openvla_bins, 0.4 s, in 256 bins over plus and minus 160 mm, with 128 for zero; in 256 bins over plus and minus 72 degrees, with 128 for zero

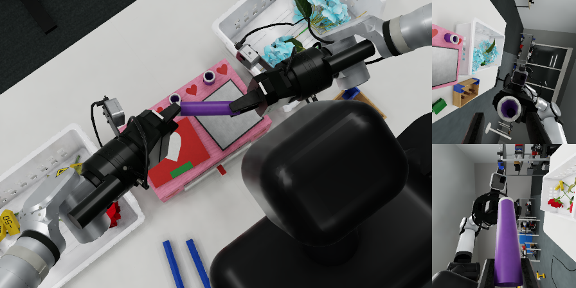R 37 -66 1020, -89 43 -14, -7 17 98, 28. L -82 -46 1004, 62 -60 50, 15 -53 -83, 48. Camera 1354, 0 -19 -98

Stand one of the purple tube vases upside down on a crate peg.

133 132 116 119 151 133 0 124 130 119 128 128 128 134
